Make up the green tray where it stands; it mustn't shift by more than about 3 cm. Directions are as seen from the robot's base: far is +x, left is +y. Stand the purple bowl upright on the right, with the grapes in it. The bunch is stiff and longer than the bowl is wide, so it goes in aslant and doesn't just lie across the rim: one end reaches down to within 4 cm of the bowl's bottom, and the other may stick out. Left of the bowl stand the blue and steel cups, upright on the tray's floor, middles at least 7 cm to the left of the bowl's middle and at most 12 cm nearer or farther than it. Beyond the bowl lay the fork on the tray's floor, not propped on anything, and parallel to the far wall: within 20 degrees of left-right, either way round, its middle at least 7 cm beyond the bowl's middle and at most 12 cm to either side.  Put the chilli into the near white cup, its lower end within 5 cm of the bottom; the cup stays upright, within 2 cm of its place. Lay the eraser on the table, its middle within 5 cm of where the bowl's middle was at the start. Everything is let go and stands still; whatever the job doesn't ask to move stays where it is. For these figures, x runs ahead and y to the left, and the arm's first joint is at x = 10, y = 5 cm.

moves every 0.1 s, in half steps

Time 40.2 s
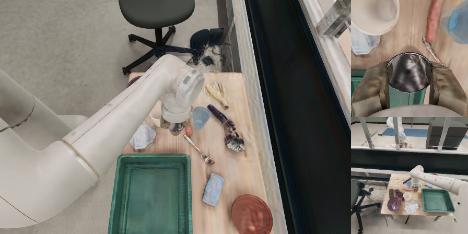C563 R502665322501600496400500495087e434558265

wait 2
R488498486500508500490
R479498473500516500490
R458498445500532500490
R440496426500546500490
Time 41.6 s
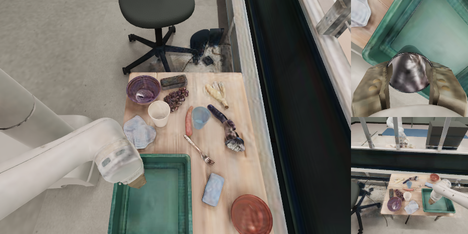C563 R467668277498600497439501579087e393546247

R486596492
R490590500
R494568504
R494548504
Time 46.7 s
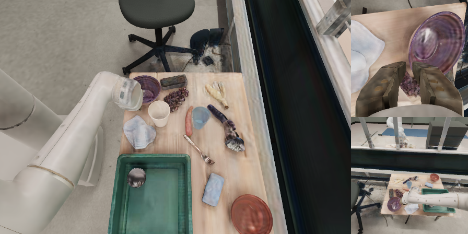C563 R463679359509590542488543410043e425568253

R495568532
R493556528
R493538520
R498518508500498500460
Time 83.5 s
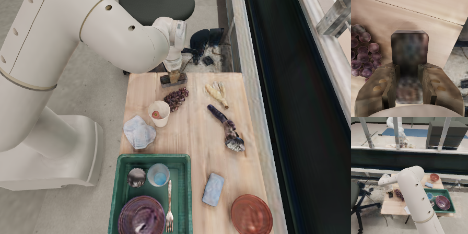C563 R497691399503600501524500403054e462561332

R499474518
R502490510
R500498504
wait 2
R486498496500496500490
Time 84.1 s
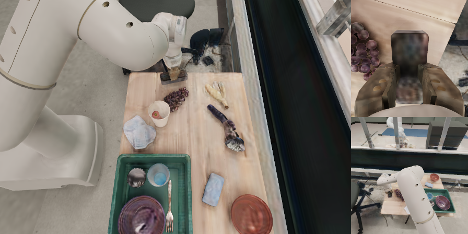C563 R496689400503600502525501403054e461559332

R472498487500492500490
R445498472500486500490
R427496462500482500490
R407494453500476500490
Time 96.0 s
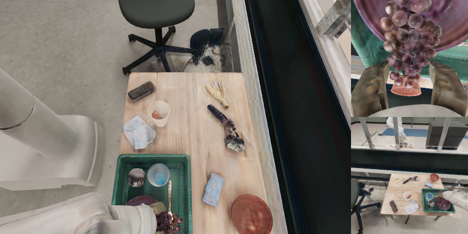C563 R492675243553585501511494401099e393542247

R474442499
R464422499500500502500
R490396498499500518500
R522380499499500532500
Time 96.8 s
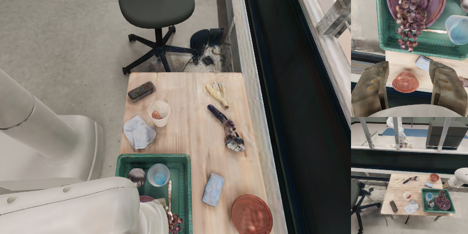C563 R493641244524597502513498401099e392533256

R516482502500500508500
R510496502
hold
hold
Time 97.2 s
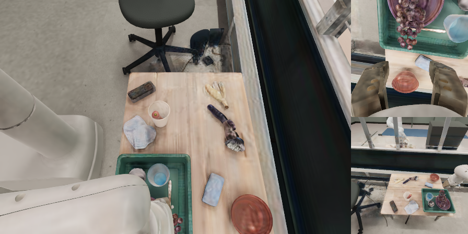C563 R495639244521598502513499401099e395533256

hold
hold
hold
hold
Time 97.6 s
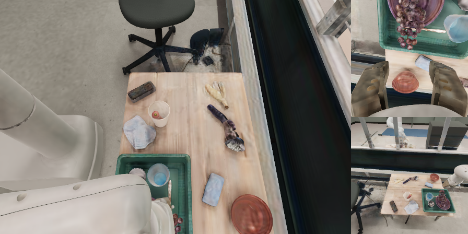C563 R495639244521598502513499401099e395533256

hold
hold
hold
hold
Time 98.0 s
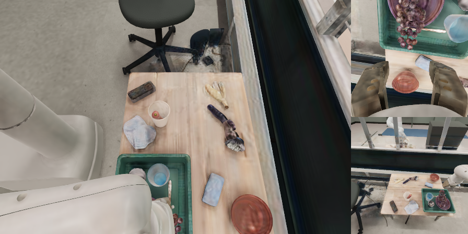C563 R495639244521598502513499401099e395533256

hold
hold
hold
hold
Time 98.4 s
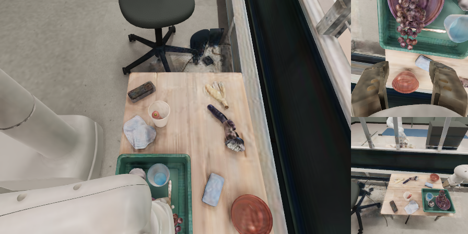C563 R495639244521598502513499401099e395533256

done
